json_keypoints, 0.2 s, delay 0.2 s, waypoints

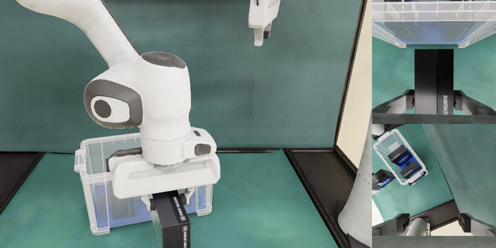R 237 -234 411, 0 -1 -100, 92 -39 1, 78. L -64 -5 151, 1 0 -100, 24 -97 0, 53. Camera -594 -30 563, 91 -2 -42, -2 -100 0
{"right": {"points": [236.3, -232.6, 530.7, 191.8, -214.7, 410.3, 282.1, -252.7, 411.1]}, "left": {"points": [-65.0, -4.4, 270.8, -55.4, -40.2, 150.9, -73.2, 31.0, 150.7]}}

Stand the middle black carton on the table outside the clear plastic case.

{"right": {"points": [235.7, -232.3, 531.0, 191.0, -214.5, 410.6, 281.3, -252.6, 411.4]}, "left": {"points": [-64.9, -0.4, 244.9, -56.8, -34.7, 124.8, -74.4, 34.3, 125.0]}}
